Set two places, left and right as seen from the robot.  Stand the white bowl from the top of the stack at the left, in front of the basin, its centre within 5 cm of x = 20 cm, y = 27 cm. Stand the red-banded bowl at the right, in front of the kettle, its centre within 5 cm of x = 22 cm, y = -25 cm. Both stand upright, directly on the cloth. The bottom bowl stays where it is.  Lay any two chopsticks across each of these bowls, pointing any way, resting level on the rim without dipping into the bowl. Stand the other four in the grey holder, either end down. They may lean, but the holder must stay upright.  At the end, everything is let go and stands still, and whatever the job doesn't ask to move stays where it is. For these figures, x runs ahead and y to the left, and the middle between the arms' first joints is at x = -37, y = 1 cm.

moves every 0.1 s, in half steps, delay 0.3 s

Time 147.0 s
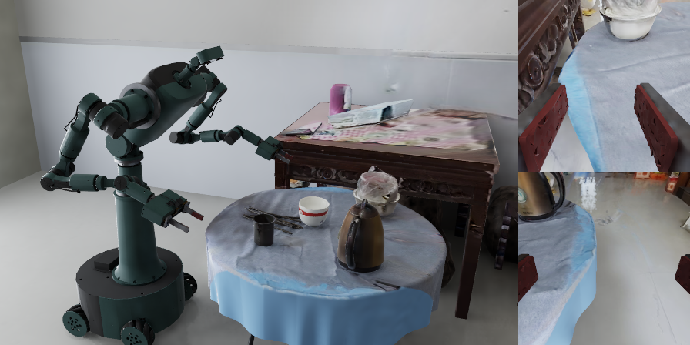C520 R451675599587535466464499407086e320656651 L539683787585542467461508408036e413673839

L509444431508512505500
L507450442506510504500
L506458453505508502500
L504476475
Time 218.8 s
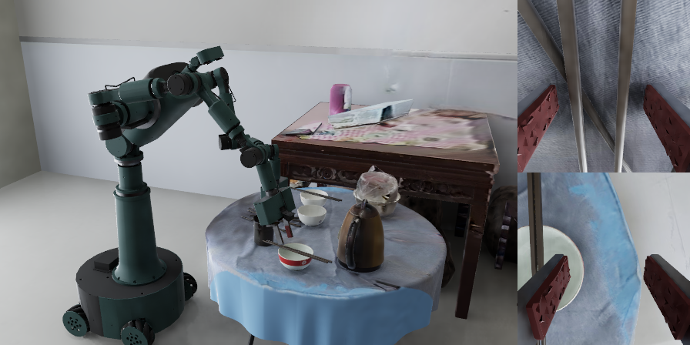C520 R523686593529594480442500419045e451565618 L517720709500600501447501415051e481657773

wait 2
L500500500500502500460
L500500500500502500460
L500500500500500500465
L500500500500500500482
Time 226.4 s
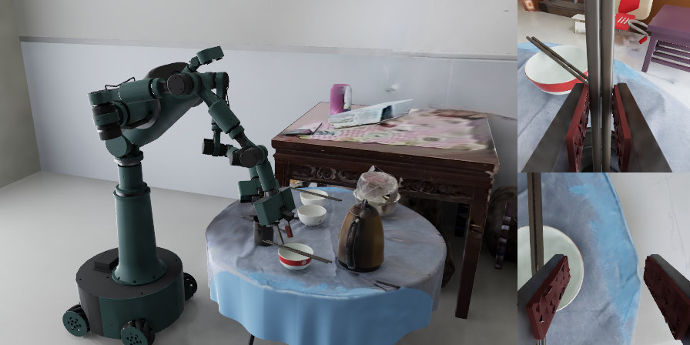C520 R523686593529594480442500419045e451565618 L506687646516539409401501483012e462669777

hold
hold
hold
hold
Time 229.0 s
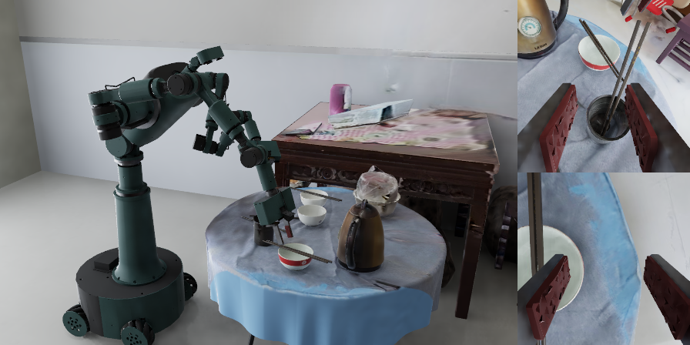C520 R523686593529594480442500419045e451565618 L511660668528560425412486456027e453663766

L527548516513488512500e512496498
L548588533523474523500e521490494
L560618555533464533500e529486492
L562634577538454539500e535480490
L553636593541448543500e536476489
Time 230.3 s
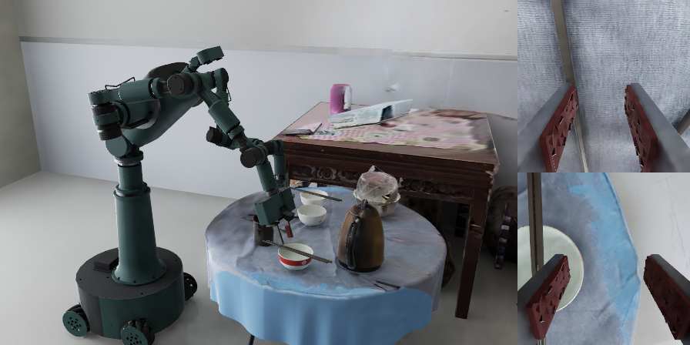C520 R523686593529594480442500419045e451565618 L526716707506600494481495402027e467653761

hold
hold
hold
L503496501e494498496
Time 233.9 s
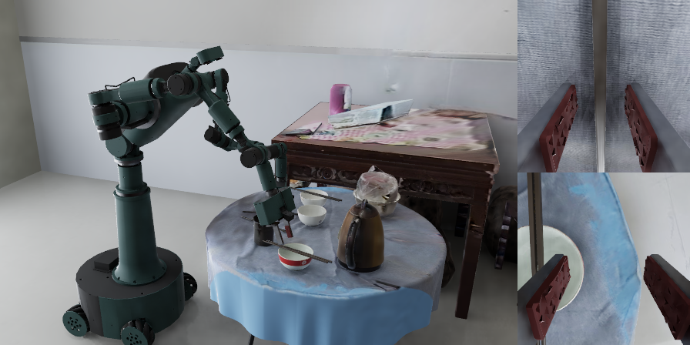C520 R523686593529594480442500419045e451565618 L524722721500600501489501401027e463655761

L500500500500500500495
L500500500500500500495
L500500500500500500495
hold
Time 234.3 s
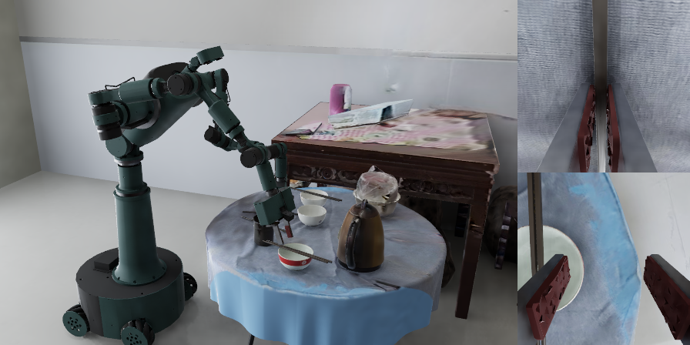C520 R523686593529594480442500419045e451565618 L524722720500600501489501401006e463655761

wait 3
L499486496
L500470494497500499495
L496460472494506494495
L492458454492510490495
L490464455490510491495
L493472462493508492495e494504500
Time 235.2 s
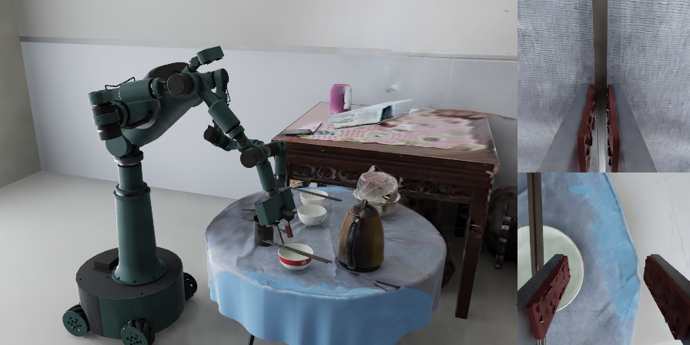C520 R523686593529594480442500419045e451565618 L524718719501600499488500401006e463654760

L495488481e504506505
L499498496
hold
hold
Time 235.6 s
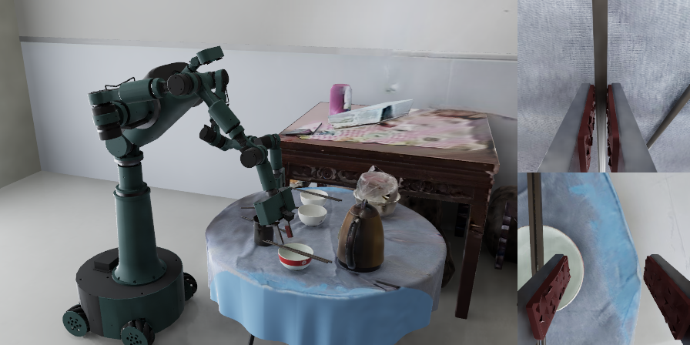C520 R523686593529594480442500419045e451565618 L522711710507600494481495402006e460653758

hold
L507498495497502499495e503502501
L527488482492506490495e509504507
L553476464485510478495e517510513
L572460446480516469495e525514521
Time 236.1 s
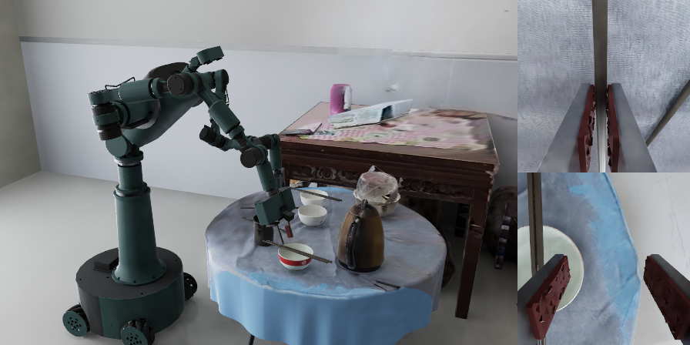C520 R523686593529594480442500419045e451565618 L522711710507600493481495402006e460654759

L581442430475524460495e533516526
L579424414471530455495e537518531
L565408404470534453495e543516536
L543396397468538452495e546516539
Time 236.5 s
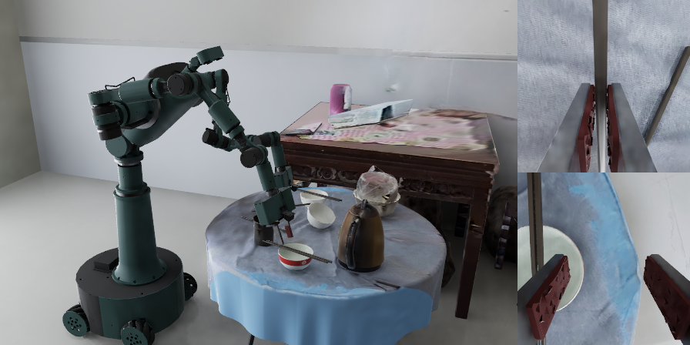C520 R523686593529594480442500419045e451565618 L534704700524595479469487406006e464656762

L514392393468542452495e545514541
L481394396468546454495e545512543
L452402404470548458495e544510546
L428416418472548463495e544506544
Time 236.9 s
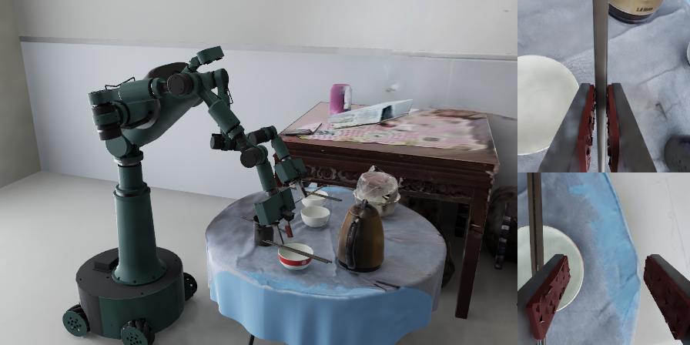C520 R523686593529594480442500419045e451565618 L546683678545573448439483423006e474659770

L409430431476546468495e540502541
L402446446478542476495e534500535
L406462464482536481495e529500532
L418474479486530486495e525498527
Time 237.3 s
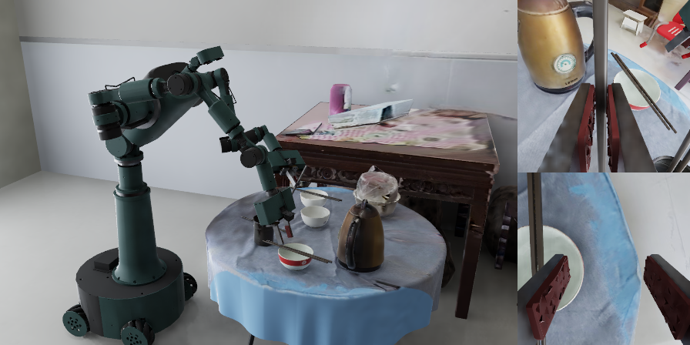C520 R523686593529594480442500419045e451565618 L534662658538544419412491454006e483661779

L436486489490522491495e518498521
L466494495494512496495e510500511
L489498498e503500503
hold
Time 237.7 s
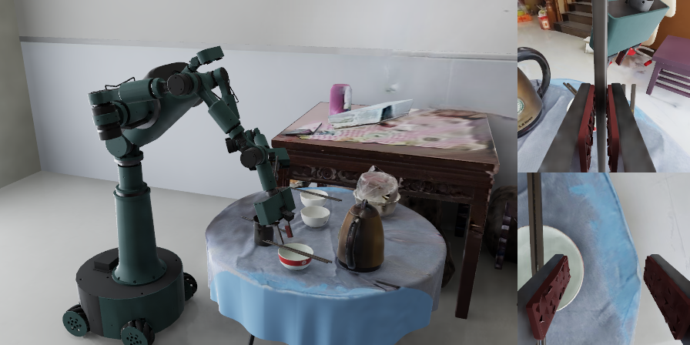C520 R523686593529594480442500419045e451565618 L514654650520529406402499479005e489661785

hold
hold
hold
L500512500
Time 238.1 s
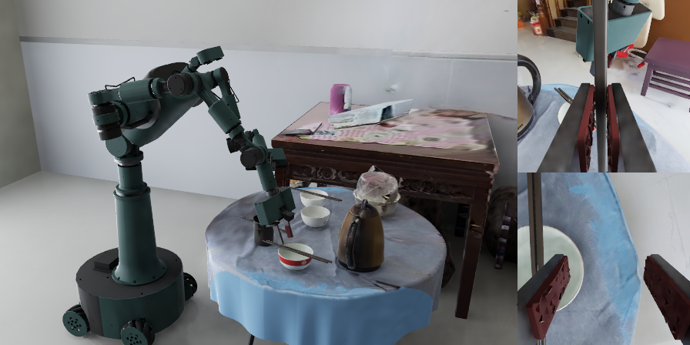C520 R523686593529594480442500419045e451565618 L512654650517527405402500482006e489661787

L500524500
L500528500e462522495
L500522500e456524490
L498522501
L498526501
L498528501e464516494
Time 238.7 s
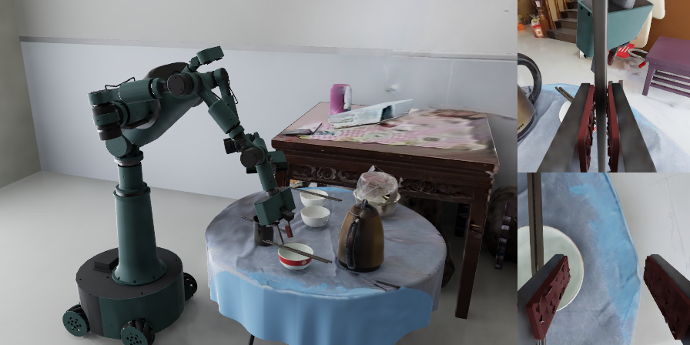C520 R523686593529594480442500419045e451565618 L512657650517526405402501483006e485663786

L500524500e458518490
L497524499
L498526501
L500528500
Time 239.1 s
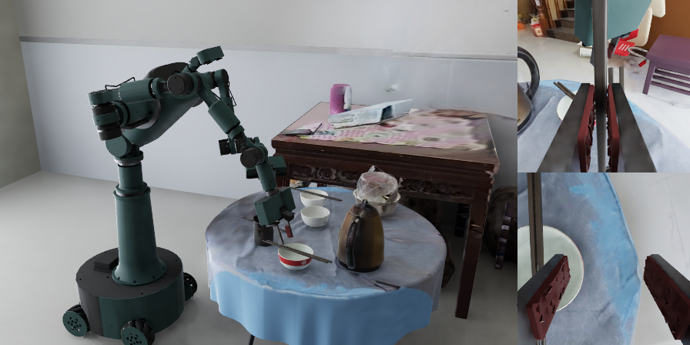C520 R523686593529594480442500419045e451565618 L512662650517526405402502483006e480667786

L500524500e470510494
L500520500e467510491
L497520499
L498518501
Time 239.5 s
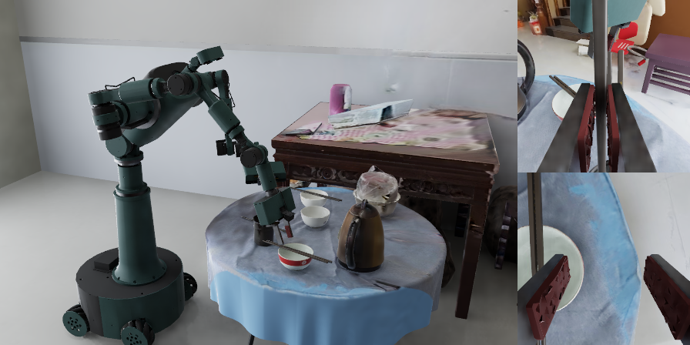C520 R523686593529594480442500419045e451565618 L512668650517527405402501483006e476668786

L498516501
L500516500
L500514500e483504495
L500510500e480504492
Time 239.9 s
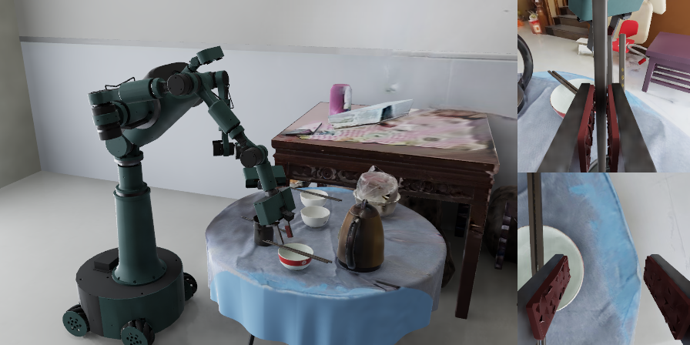C520 R523686593529594480442500419045e451565618 L511671650517527405402501483006e472669785

L497510499
L500510500
L500508500
L500508500
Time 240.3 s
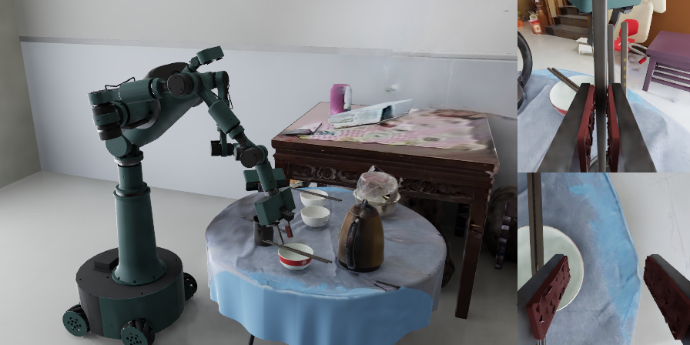C520 R523686593529594480442500419045e451565618 L512674650517527405402501483006e470670785

L500508500
L500508500
L500508500
L500508500e486502497
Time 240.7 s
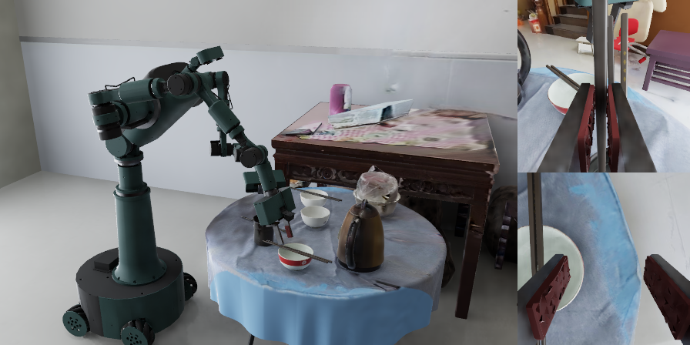C520 R523686593529594480442500419045e451565618 L511676650517527405402501483006e470670785

L498508501e485502495
L498506501
L500508500
L500508500
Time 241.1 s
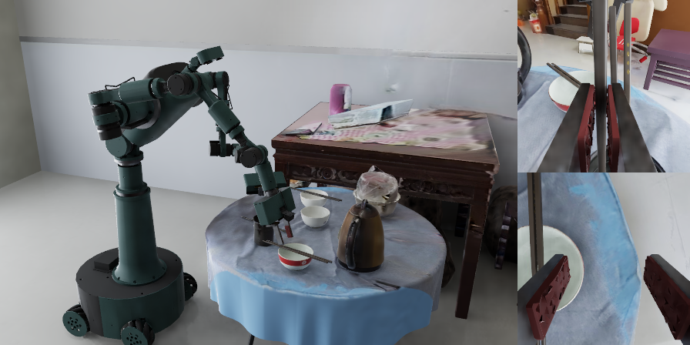C520 R523686593529594480442500419045e451565618 L512678650517527405402501483006e469671784

L500506500
L500504500
hold
hold
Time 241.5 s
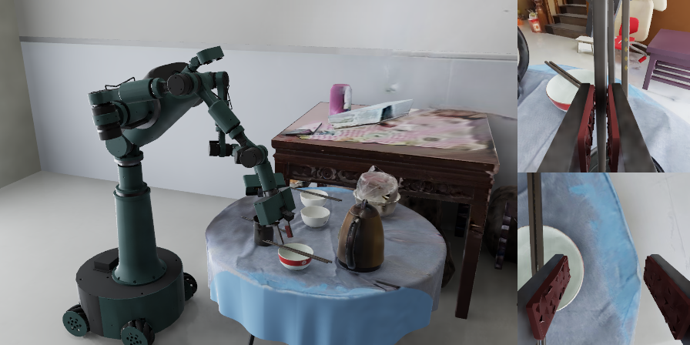C520 R523686593529594480442500419045e451565618 L511679650517527405402501483006e468671784

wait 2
L500502500500500500519
L500502500500500500519
L500500500500500500509
hold
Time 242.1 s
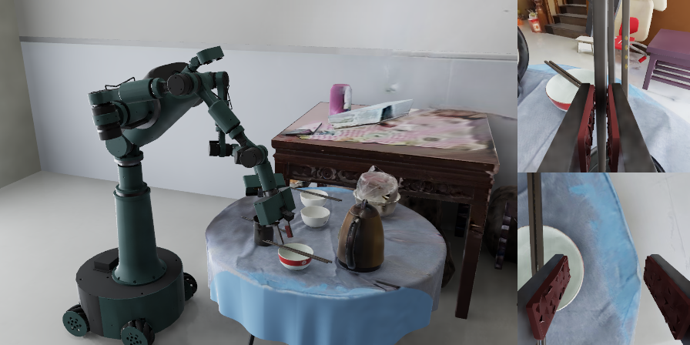C520 R523686593529594480442500419045e451565618 L511679650517527405402501483010e468671784

hold
hold
L497486516
L494472530
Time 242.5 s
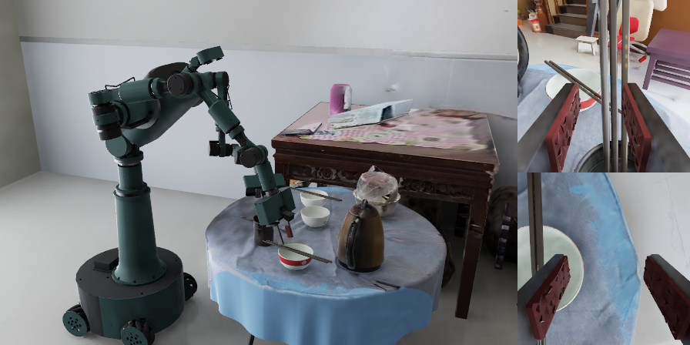C520 R523686593529594480442500419045e451565618 L511679650517527405402501483024e468671784

L497452544506494504500
L500436553512490509500
L502438542512492509500
L505452530513492506500
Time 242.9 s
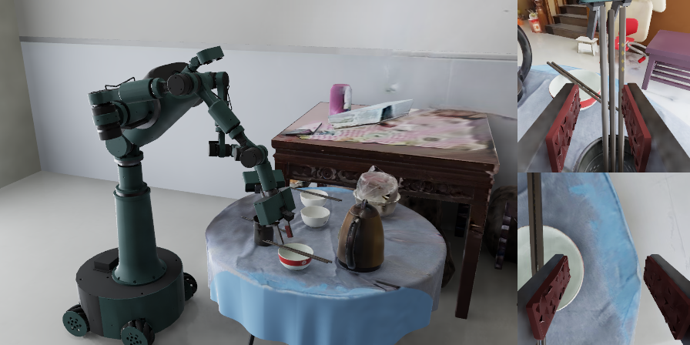C520 R523686593529594480442500419045e451565618 L511677653517526405401500483024e467672787

L504472516507496502500
L501492502
hold
hold
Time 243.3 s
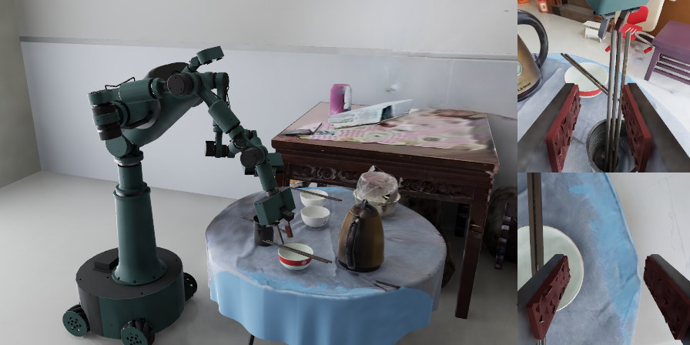C520 R523686593529594480442500419045e451565618 L511664663521537410403496476024e464672785

hold
L509518501506496504500e498498494
L530564506520486514500e494490477
L549614518539472526500e491480458
L550648539553462534500e490468442
L533658560561458539500e487460435
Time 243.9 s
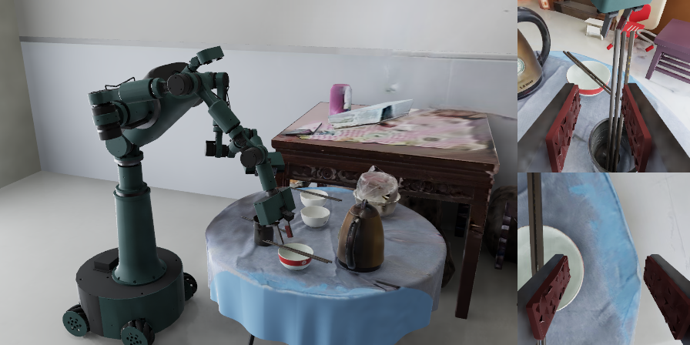C520 R523686593529594480442500419045e451565618 L513668663523542412404494473024e463671782

L503648578564456543500e485454431
L473618584560458538500e483452436
L453586581556464531500e482456445
L449552565544474522500e487462458
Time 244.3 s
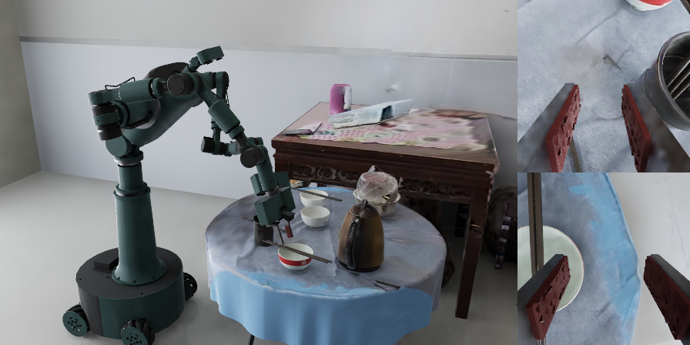C520 R523686593529594480442500419045e451565618 L521701674527580446420488442024e461665771

L467524538526486512500e491478476
L488506513508494504500e497492491
hold
hold
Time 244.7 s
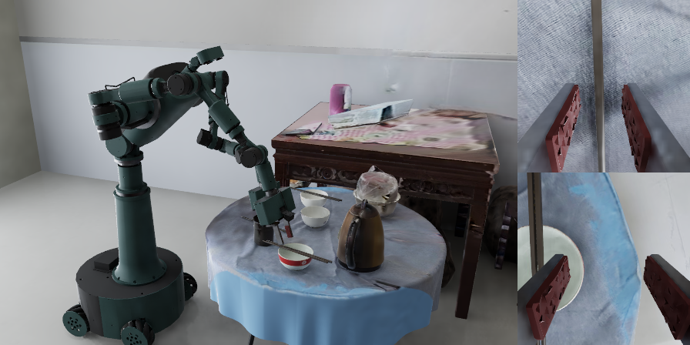C520 R523686593529594480442500419045e451565618 L513717690517597484437498422024e458656760

hold
hold
L499504498
L500506500
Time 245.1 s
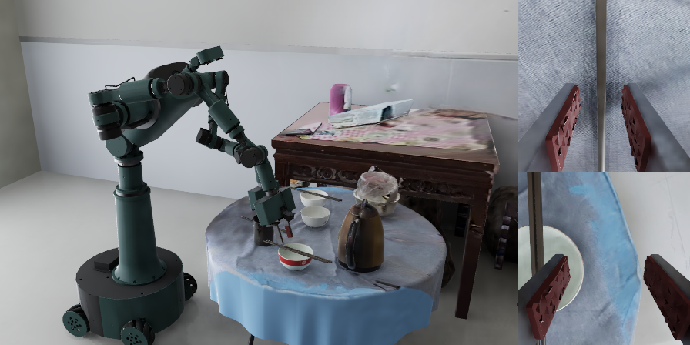C520 R523686593529594480442500419045e451565618 L512717691516598487439500420024e458655759

L500506500
L500508500
L500508500
L500506500
L500506500
